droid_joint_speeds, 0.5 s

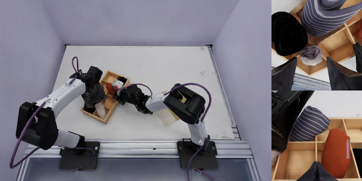R joints 55 118 56 44 -9 -4, 281 143 62, 40 86 -32, 91 -43 0, 3. L joints -18 83 55 -54 -9 -47, 229 225 84, 16 10 -98, 48 -87 -1, 60. Camera -99 12 860, 46 0 -89, 0 -100 0

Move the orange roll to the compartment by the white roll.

[0.00, 0.00, 0.00, 0.00, 0.00, 0.00, 1.00, -0.03, 0.46, 0.58, -0.17, -0.09, -0.47, 0.30]
